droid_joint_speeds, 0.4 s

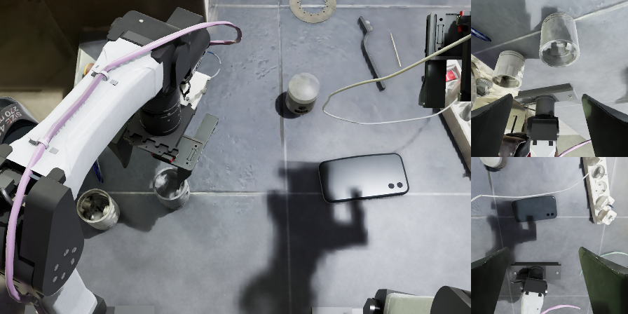R joints -11 85 110 -88 -5 -10, 271 -275 317, 45 0 -89, 0 -100 0, 87. L joints -24 104 86 -82 0 -3, 235 123 135, -15 7 -99, -37 -93 -1, 87. Camera -2 -6 848, 34 1 -94, 1 -100 0

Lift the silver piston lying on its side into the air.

[0.00, 0.00, 0.00, 0.00, 0.00, 0.00, 0.00, -0.03, 0.07, -0.10, 0.12, 0.01, 0.00, 0.00]
